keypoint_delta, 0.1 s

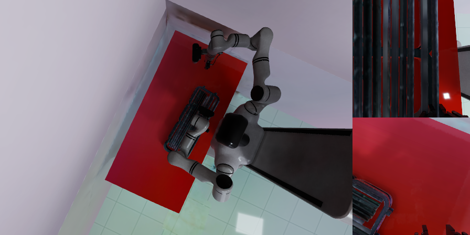R 184 1147 379, 0 100 0, 1 0 100, 38. L 180 1263 -22, 21 97 -12, 84 -24 -48, 12. Camera 1326, 0 100 4, 100 0 0

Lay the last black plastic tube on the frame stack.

R500500500500500495500500504 L496499503488503505507497494
